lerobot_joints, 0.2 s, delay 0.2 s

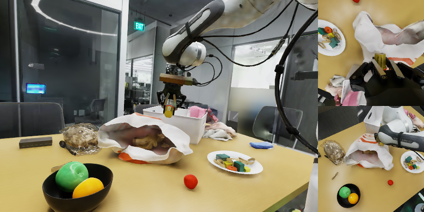R joints -9 2 -8 -118 0 127 39, 560 -173 206, 11 -4 -99, 83 56 7, 42. Camera 101 481 338, 62 -77 -13, -77 -63 7
{"j1.pos": -8.9, "j2.pos": 1.5, "j3.pos": -8.3, "j4.pos": -118.0, "j5.pos": -0.4, "j6.pos": 126.6, "j7.pos": 38.9, "grip.pos": 48}

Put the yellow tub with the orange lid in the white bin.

{"j1.pos": -11.7, "j2.pos": 9.5, "j3.pos": -10.4, "j4.pos": -106.5, "j5.pos": 2.0, "j6.pos": 122.3, "j7.pos": 37.3, "grip.pos": 3}
